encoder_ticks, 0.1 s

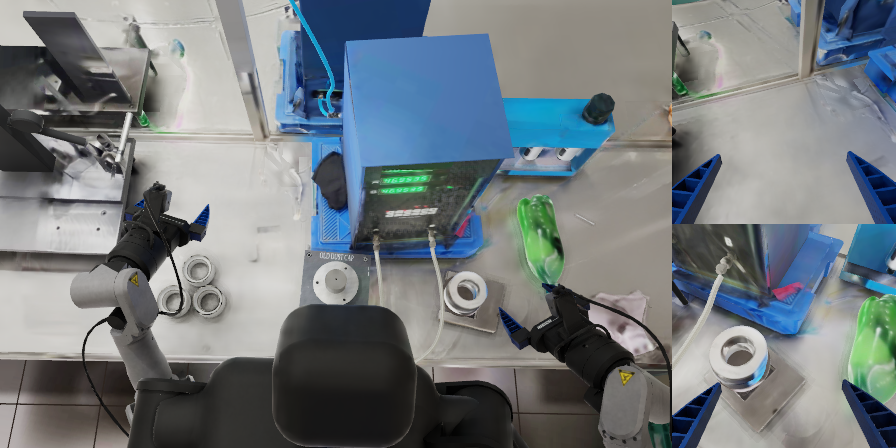R joints 45 -44 -46 -122 74 -60 34, 248 -403 170, 68 38 -63, 49 -87 1, 102. L joints -7 14 33 -127 -136 -82 -62, 443 316 178, 81 -22 -54, -27 -96 0, 102. Camera 9 -20 1268, 34 0 -94, 2 -100 0
2562,1550,1526,656,2894,1361,2429,102,1963,2207,2420,608,499,1119,1339,102

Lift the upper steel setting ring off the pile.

2479,1427,1617,678,2914,1322,2412,102,1963,2207,2420,608,499,1119,1339,102
